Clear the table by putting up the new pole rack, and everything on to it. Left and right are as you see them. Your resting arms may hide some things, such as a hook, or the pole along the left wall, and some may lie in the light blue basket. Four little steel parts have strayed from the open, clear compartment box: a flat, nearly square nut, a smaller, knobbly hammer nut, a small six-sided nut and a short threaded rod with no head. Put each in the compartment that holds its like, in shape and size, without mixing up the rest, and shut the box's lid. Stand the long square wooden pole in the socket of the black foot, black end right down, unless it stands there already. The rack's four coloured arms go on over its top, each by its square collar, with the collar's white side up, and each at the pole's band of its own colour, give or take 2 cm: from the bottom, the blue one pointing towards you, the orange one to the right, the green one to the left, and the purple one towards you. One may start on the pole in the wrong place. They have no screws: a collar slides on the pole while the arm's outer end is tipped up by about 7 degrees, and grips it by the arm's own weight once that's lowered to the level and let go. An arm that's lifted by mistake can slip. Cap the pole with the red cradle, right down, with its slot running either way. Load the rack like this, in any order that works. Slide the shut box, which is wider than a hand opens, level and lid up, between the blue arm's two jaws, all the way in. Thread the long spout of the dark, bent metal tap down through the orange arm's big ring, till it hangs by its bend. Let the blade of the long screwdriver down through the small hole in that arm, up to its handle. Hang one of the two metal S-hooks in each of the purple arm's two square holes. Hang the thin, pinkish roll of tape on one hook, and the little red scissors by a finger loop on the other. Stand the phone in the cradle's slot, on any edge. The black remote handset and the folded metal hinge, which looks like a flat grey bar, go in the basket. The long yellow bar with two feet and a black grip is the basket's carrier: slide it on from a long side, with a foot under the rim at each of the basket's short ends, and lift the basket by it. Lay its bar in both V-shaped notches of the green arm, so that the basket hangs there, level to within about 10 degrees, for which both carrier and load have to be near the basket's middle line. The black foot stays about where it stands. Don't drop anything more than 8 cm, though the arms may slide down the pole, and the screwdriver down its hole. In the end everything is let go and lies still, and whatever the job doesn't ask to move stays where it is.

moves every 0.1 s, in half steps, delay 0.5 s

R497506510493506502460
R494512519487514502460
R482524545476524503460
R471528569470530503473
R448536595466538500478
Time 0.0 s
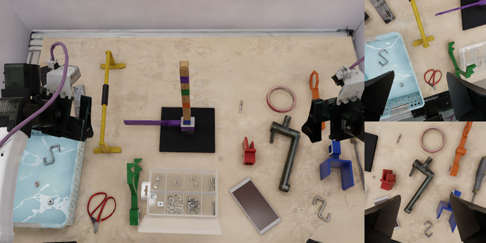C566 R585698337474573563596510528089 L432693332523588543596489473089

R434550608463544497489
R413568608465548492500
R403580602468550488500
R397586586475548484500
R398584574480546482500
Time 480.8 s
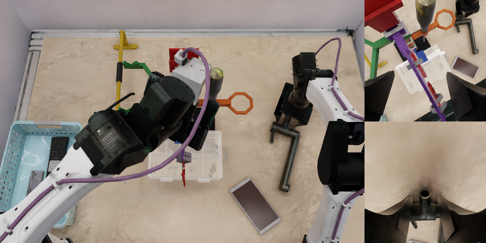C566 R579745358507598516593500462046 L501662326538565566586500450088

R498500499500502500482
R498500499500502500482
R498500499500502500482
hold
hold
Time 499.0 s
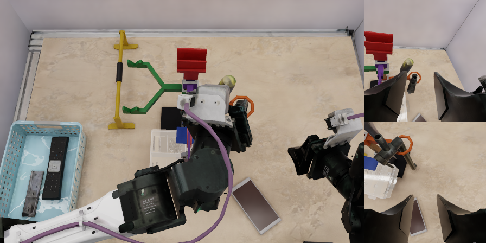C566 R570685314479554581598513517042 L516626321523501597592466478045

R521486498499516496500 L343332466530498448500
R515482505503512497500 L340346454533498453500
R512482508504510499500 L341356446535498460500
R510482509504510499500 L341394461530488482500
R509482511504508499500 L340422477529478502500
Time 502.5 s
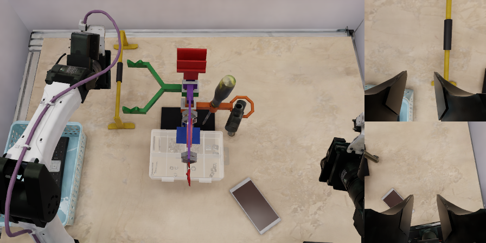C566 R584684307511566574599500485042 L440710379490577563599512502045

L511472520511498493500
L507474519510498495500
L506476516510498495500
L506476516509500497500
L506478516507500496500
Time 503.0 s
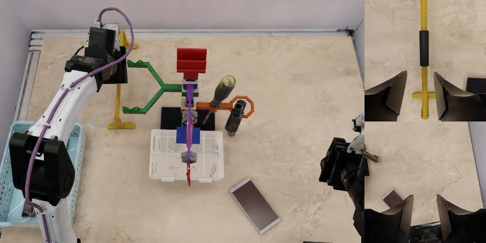C566 R584684307511566574599500485042 L447717384497579561600503502045

L505480512507500498500
L502488507
hold
L499504496
L499506496
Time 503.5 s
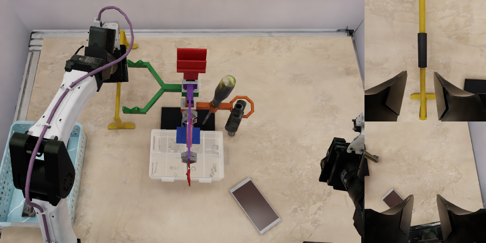C566 R584684307511566574599500485042 L448715385498578562600501502045

L499506496
L499506496
L499504496
L499504496
L497504495
L497504495
L497504497
L499512504
L498520512500500500500
L499542525
L499562537
L498574543
L496572543
L497550537501500498500
L498530533
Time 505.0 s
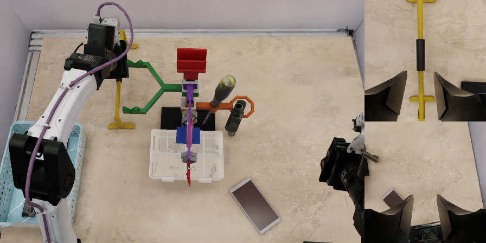C566 R584684307511566574599500485042 L448714387498576565600500502045

L496508526
L496492526507500498500
L495484524509500498500
L494486521506500500500
L494486519506500500500
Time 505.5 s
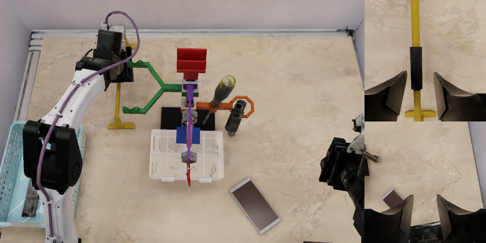C566 R584684307511566574599500485042 L449729391498579561600501502045

L494488519
L493488515
L493494510
L494498505
hold
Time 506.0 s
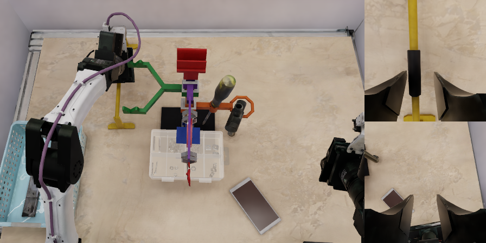C566 R584684307511566574599500485042 L450729392499579562600500502045

hold
hold
hold
L502500501500500500460
L502500501500500500460
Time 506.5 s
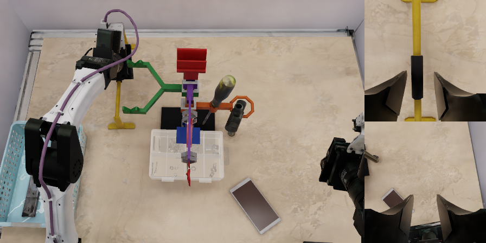C566 R584684307511566574599500485042 L448728394498577564600500503045

L502500501500500500468
L502500499500500500483
L502500499500500500483
L502500499500500500483
hold
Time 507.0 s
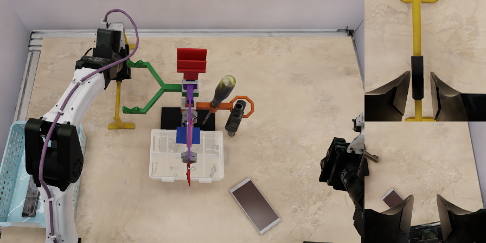C566 R584684307511566574599500485042 L449728394499577564600500502018

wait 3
L498490493498500499490
L499480489494500500490
L498456466490502497490
L498436443489504497490
L493424398483506493490
L489402357480508490490
L483392320479508487490
L479394306479506485490
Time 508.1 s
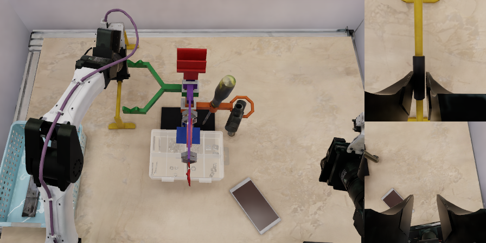C566 R584684307511566574599500485042 L449726394499578563600500502018

L478418301483506489490
L479446298481504492490
L482472309489504497490
L484482324496502501490
L488490350503500503490
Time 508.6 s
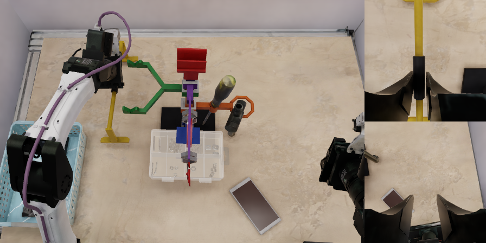C566 R584684307511566574599500485042 L447714373504584555600496498018

L490494374507500506490
L492504395508498507490
L485514410508496507490
L481522423510494507490
L482522434513494506490
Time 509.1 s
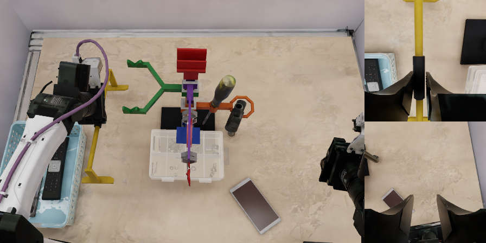C566 R584684307511566574599500485042 L443705341507585552600494497018

L484520447513494506490
L486522456513494504490
L486526464511494503490
L486534469510494503490
L486538477510494503490
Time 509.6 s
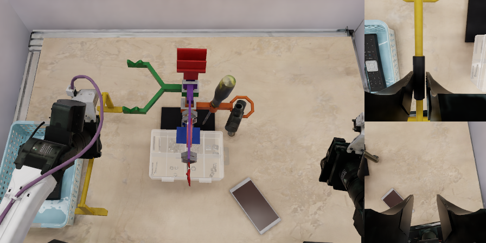C566 R584684307511566574599500485042 L441706323505582557600497494018

L488540484508496502490
L490544491508496500490
L490544497506496500490
L490544497504496501490
L489542497
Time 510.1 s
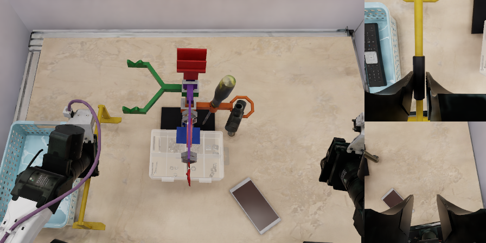C566 R584684307511566574599500485042 L440711316504579561600500495018

L492530498
L492520498
L494508500
L494504500
L492506498
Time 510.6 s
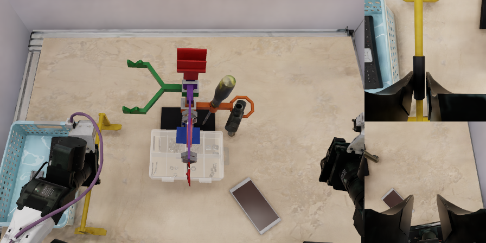C566 R584684307511566574599500485042 L439719314503578562600500495018

L491506495
L492506498
L494504498
hold
hold
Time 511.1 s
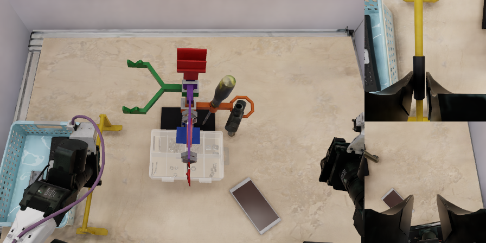C566 R584684307511566574599500485042 L439720314504577563600499495018

hold
hold
L494500500498500501490
L489500503
L479500502
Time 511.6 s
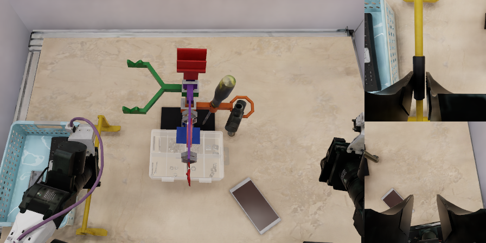C566 R584684307511566574599500485042 L438721314503577563600500496018

L476500503
L475500501496506499490
L477500499497508497490
L480500498499510498490
L480498498499510496490
L482498499499512496490
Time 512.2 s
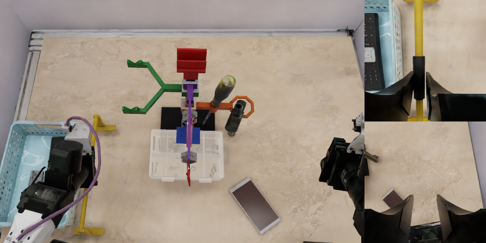C566 R584684307511566574599500485042 L434721314499577563600502499018

L482500499499514496490
L475500499499516496490
L467500498499516496490
L456500499499516496490
L453500503499516496490
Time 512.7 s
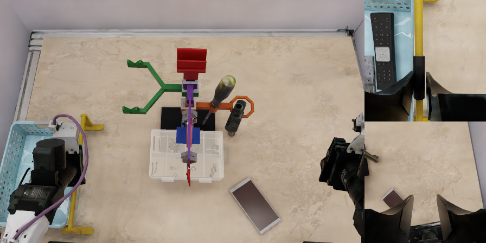C566 R584684307511566574599500485042 L426721315497578563600503501018

L453500505499518496490
L452494508501518496490
L447488509503514497490
L443484510503512497490
L450482512503510497490
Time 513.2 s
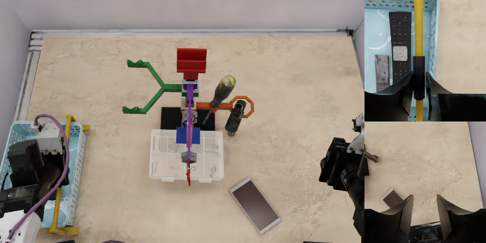C566 R584684307511566574599500485042 L414722314496578562600504502018

L461482511502508494490
L484482512502508494490
L500482513504508493490
L513484512504510493490
L516484511504510493490
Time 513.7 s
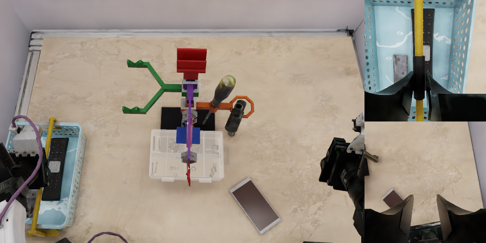C566 R584684307511566574599500485042 L401723313496579561600504501018

L516484511505508491490
L516484511503508490490
L514486510502506492490
L508490507502504494490
L508498500
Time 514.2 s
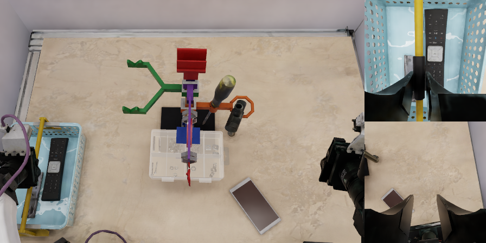C566 R584684307511566574599500485042 L397723313496579561600505501018

L507502498
L502500499
hold
hold
hold
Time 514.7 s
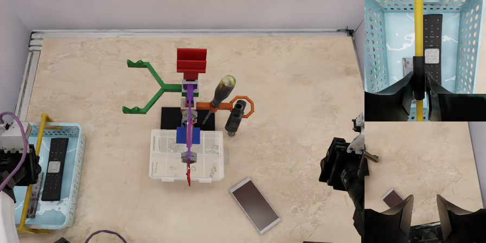C566 R584684307511566574599500485042 L398721315500578563600502498018

hold
L501492498498500499490
L502482494
L502466494
L502454494
L502452494
L502454494
L504462493
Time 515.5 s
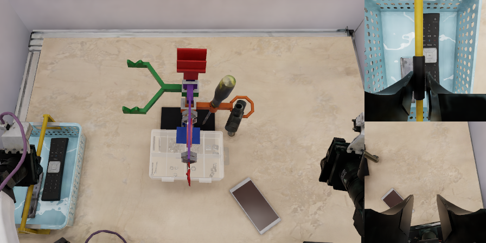C566 R584684307511566574599500485042 L399720315501578562600500498018

L504468495
L504464495
L504454495
L498444501
L493440510507498504490
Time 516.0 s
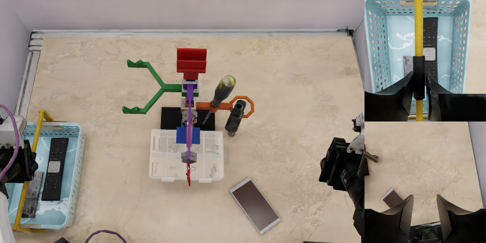C566 R584684307511566574599500485042 L399712315501579562600500498018

L487450517510498507490
L487462517512498508490
L489472516510500507490
L489474516510500507490
L489474516510500507490
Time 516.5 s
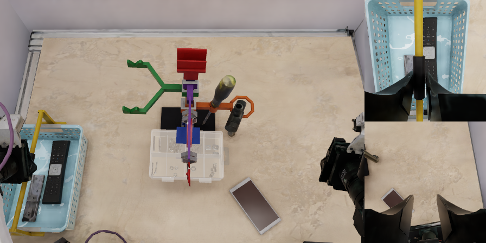C566 R584684307511566574599500485042 L400707313504581558600497497018

L486472519512500508490
L486472519512498508490
L489478516510500507490
L490484512508500507490
L493490508507500504490
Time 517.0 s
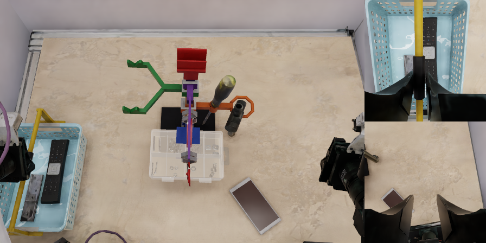C566 R584684307511566574599500485042 L400706312504581558600497497018

L496492505
L497494503
L498494501
L500496500
hold
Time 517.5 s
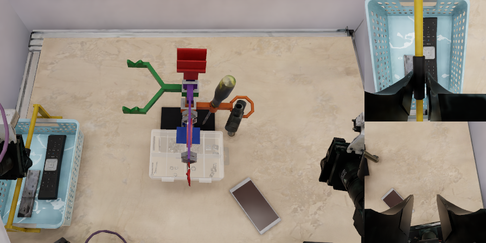C566 R584684307511566574599500485042 L399703314502579561600500497018

hold
hold
hold
hold
L507498504498496499490
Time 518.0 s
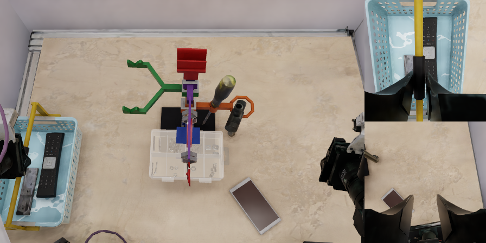C566 R584684307511566574599500485042 L399703315501578562600501498018

L512496508497494497490
L528486517496492499490
L538474526496492499490
L557462538496490499490
L566454545494488498490
L575456548492486498490
L577462548488484498490
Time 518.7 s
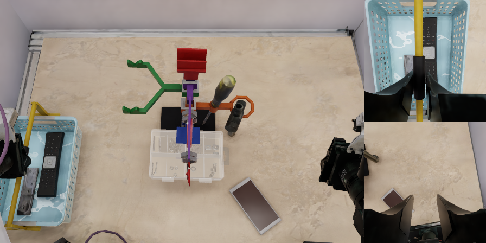C566 R584684307511566574599500485042 L400702315501578562600500499018

L576466546485484500490
L572466545483482501490
L570464546485482502490
L567462547486482504490
L568462545488482505490
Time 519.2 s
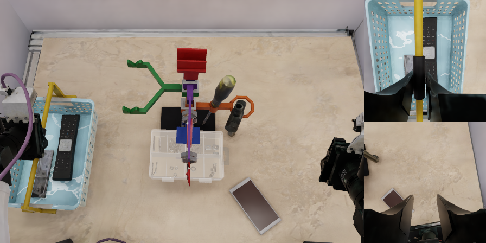C566 R584684307511566574599500485042 L416691326503576565600500495018

L568464545488484507490
L566466543485484508490
L566466543484484510490
L565470540486484511490
L564474536488484511490
